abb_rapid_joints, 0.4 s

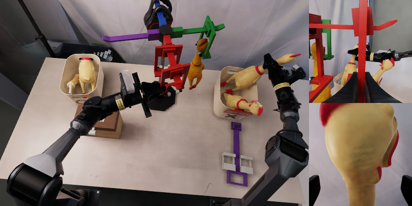R joints -28 136 -105 -56 -38 88, 633 -494 253, 100 8 -3, 4 -77 -64, 99. L joints -20 97 -66 65 -57 -59, 367 3 385, 39 -92 9, -92 -39 1, 8. Camera 53 10 902, 44 2 -90, 9 -100 2
T_ROB_R: MoveAbsJ [-27.9,136.1,-104.8,-56.0,-37.7,88.4], vmax, fine, tool0;
T_ROB_R: g_MoveTo 99.1;
T_ROB_L: MoveAbsJ [-19.8,96.9,-65.9,64.8,-57.2,-58.9], vmax, fine, tool0;
T_ROB_L: g_MoveTo 8.0;

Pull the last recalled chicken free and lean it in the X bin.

T_ROB_R: g_MoveTo 99.3;
T_ROB_L: MoveAbsJ [-19.1,98.8,-66.5,64.9,-58.8,-58.0], vmax, fine, tool0;
T_ROB_L: g_MoveTo 0.0;
